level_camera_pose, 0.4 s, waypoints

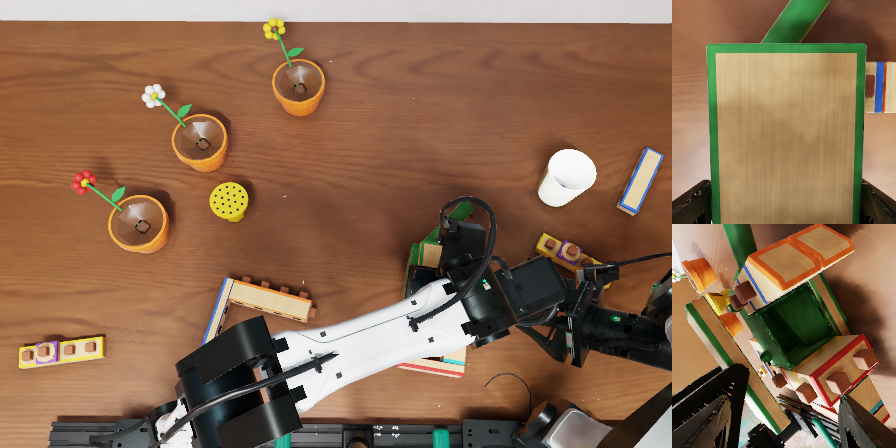R 256 778 154, -77 53 35, 28 78 -55, 50. L 146 773 183, 0 93 37, 99 6 -14, 63. Camera 901, 0 94 34, 100 0 0
R564694289423553535528578445050 L536693296500593537599506486063

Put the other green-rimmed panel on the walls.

R564694289423553535528578445051 L536696296502593538599505484022
